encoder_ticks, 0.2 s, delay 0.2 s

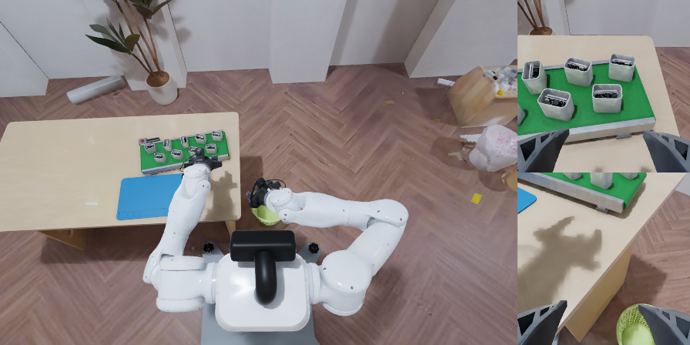R joints -29 -45 1 -126 96 29 -51, 389 23 154, 56 44 -70, 63 -78 1, 58. L joints 78 -62 -77 -113 -67 57 50, 526 233 174, 76 4 -65, 6 -100 1, 60. Camera -83 3 1227, 46 1 -89, 0 -100 -1
1720,1535,2063,614,3135,2374,1467,58,2938,1342,1173,761,1291,2702,2622,60

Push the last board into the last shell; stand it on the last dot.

done
